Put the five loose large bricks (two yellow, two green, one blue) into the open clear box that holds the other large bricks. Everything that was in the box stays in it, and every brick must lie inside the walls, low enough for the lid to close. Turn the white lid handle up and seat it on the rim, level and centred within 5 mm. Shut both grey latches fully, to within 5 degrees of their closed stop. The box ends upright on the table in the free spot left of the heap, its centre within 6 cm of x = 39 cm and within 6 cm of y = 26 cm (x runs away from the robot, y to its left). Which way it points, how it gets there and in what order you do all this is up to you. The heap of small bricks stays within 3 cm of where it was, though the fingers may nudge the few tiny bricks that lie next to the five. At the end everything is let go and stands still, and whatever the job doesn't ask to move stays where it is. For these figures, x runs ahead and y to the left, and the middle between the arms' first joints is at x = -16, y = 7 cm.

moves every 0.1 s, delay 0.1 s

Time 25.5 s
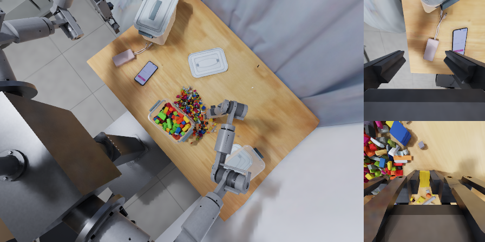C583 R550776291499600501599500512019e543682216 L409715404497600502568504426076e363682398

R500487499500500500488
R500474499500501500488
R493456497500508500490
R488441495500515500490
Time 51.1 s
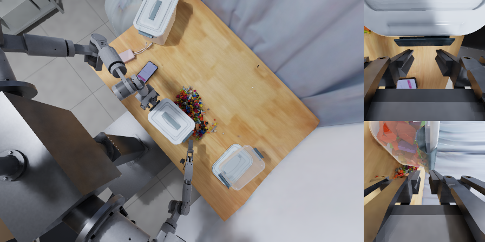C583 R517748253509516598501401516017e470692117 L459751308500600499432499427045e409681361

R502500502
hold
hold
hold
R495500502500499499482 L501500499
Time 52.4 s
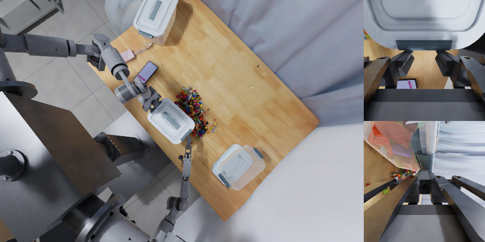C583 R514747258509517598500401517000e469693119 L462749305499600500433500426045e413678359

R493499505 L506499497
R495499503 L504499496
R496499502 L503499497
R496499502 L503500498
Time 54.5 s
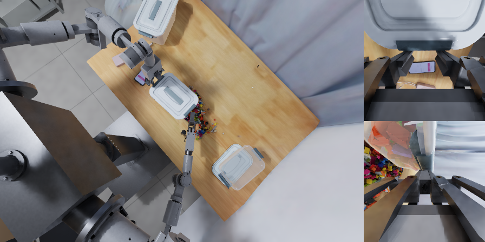C583 R519735294511518598503402518000e488705137 L467736342497600502432500426045e410665382

R503496559e537513551 L510500555
R503495560 L510500555
R503495560 L510500554
R502495559 L510500555
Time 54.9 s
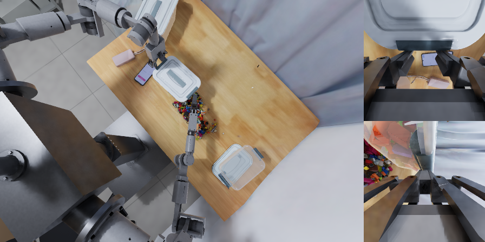C583 R522735319511518598502402518000e501710159 L470736367498600502432500427045e404661392

R502495556 L509500552
R501494553 L509500548
R500494545 L508499539
R499495536 L507499530
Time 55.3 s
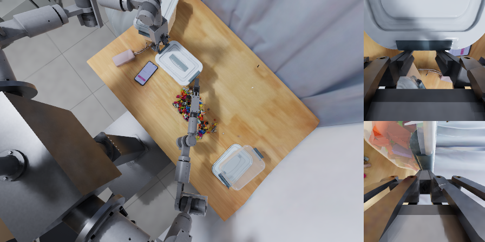C583 R525735341511518598502402518000e503710181 L473737389498600502432500427045e402656397

R498496524 L506499519e502498499
R497495516 L505499511
R496496509 L504500503
R495496503 L503500499
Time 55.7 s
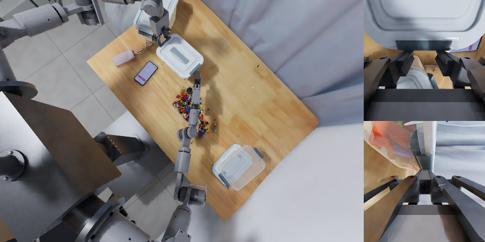C583 R526735350511518598503402518000e502708191 L474737398497600502432500426045e402655398

R496497501 L503500498
R496497501 L503500497
R495497502 L503499497
R496497502 L503499497
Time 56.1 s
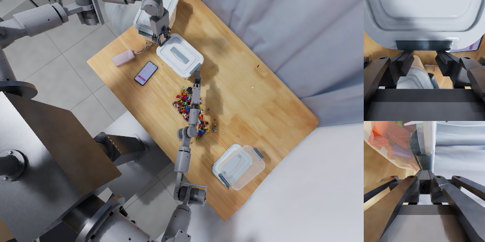C583 R526735351511518598503402518000e502708191 L475737398497600502432500427045e402655398

R496497501 L503500497
R495496501 L503500497
R495496501 L502500497
R496497501 L502500497
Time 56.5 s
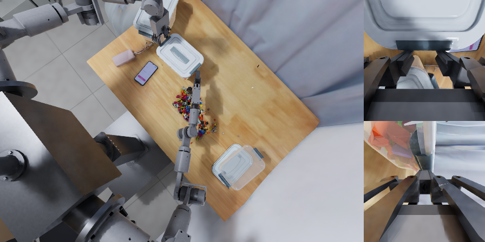C583 R526735351511518598503402518000e502708192 L475737398497600502432500427045e402655398

R496497502 L503499497
R495497502 L503499497
R496497501 L503500497
R496497501 L503500497
R496504501 L502507497
R497511500 L502514498
R496517501 L502519498
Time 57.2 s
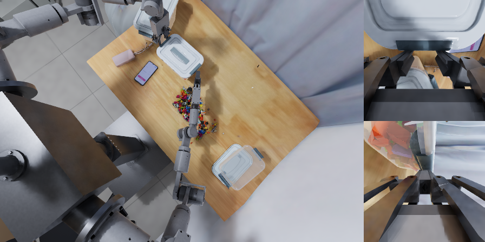C583 R526737350511518598502402518000e500708192 L475739398498600502432500427045e402655397

R496519502 L502522497
R495514501 L502517497
R496507501 L502511497
R497504502 L502508497
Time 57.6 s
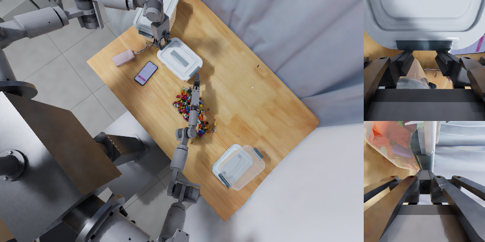C583 R526745350510518598502402518000e495707196 L474746398498600502432500427045e402658396

R497504502 L502507497
R496501501 L503503498
R497497501 L503500498
R497497501 L503500497
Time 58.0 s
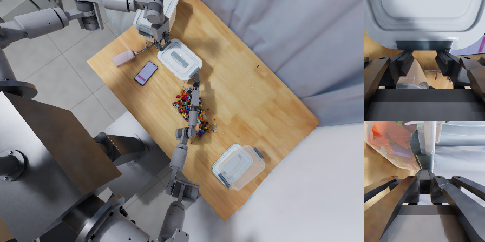C583 R526747350510518598503402518000e494707197 L474749398498600502432500427045e402659395

R496498501 L502500497
R496497502 L502499498
R497497502 L503499498
R497497501 L502500497
R497497501 L502500497
R497498501 L503500498
R497500501 L503501498
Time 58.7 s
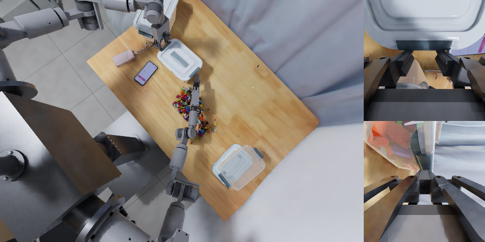C583 R526747350510518598503402518000e494707197 L474749398498600502432500427045e402659395

R497501502 L502503497
R497500502 L502502497
R497499501 L503501498
R497498501 L503500497
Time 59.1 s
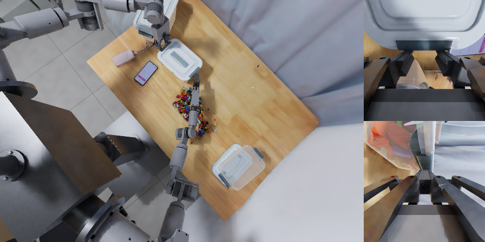C583 R526747351510517598503402517000e493706198 L474749398498600502432500426045e401660395

R496498501 L503500497
R496498501 L503500497
R497498501 L503500497
R497499501 L503500497
R497498501 L502500497
R500497498 L499499500
R503497495 L497498503
R504497495 L496499503
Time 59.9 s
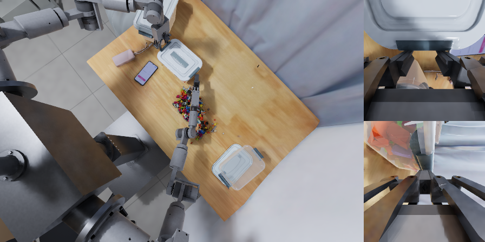C583 R526747350510517598502401517000e494707197 L474749398498600501432500427046e401660395

R504498496 L495500504
R504496491 L497489503
R503493488 L499478501
R505488478 L494464494
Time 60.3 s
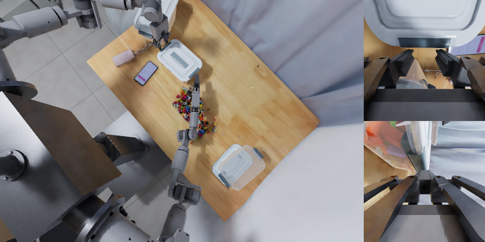C583 R526743348508515598501401515000e496708192 L474746398500600500432500426046e399659398

R506484470 L489452488
R505484471 L484457482
R506487473 L480465477
R504491481 L485477483
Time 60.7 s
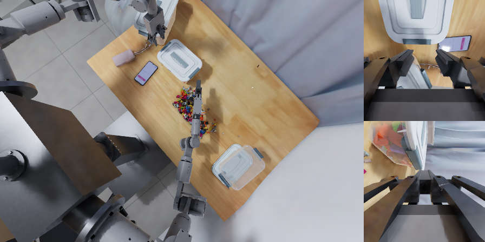C583 R528737337508516598501401515000e503710179 L469727392500600501433501426046e397654402

R503495488 L491486490
R502497495 L495493496
hold
hold
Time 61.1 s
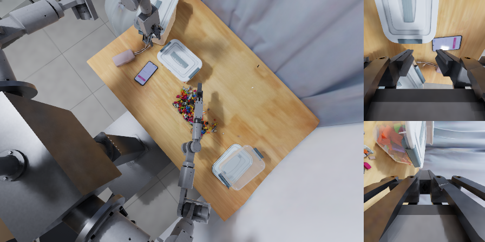C583 R529735332508516598501401516000e506710173 L465722388500600501432501427046e395653404

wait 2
R499500500500500500540
R500500500500500500540
R500500500500499500539
R500500500500500500520
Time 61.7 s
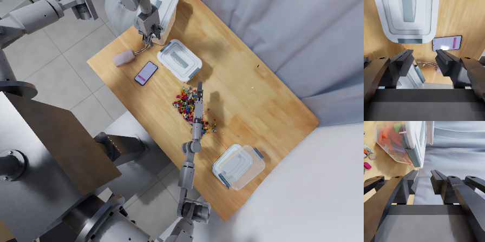C583 R529735332508516598501401516032e507710173 L465722388500600501432501427046e395653404

R500500500500500500507
hold
hold
hold
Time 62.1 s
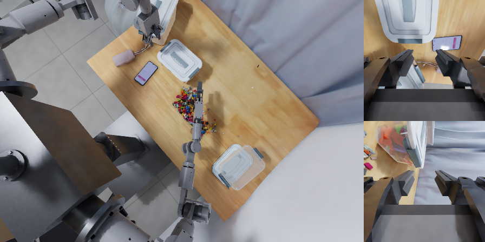C583 R528735332508516598501401516044e507710172 L465722388500600501432501427046e395653404

hold
hold
hold
hold
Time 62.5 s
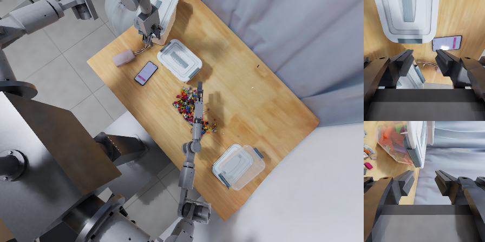C583 R529735332508516598501401516044e507710172 L465722388500600501432501427046e395653404

hold
hold
hold
hold
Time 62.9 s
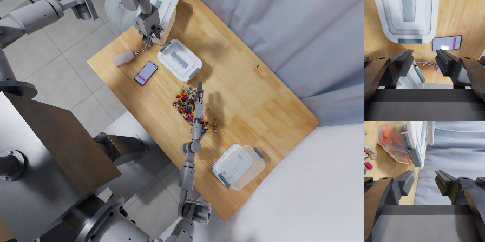C583 R529735332508516598501401516044e507710172 L465722388500600501432501427046e395653404

hold
hold
hold
hold
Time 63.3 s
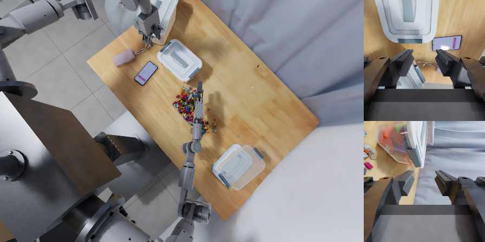C583 R529735332508516598501401516044e507710172 L465722388500600501432501427046e395653404

done
